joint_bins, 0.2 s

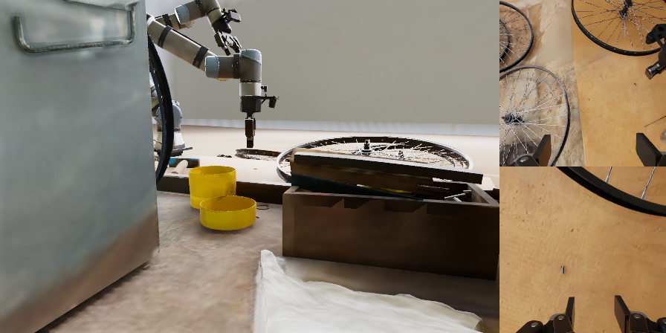R joints -58 -116 -93 -62 88 7, 603 -9 101, 0 -3 -100, 43 -90 3, 45. L joints -45 -52 -110 -87 69 42, 371 268 450, 49 -1 -87, -4 -100 0, 88. Camera 1226 -1097 251, -49 85 -18, 87 50 -1

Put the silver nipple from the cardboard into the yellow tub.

131 120 125 138 128 131 134 128 128 128 128 128 128 255
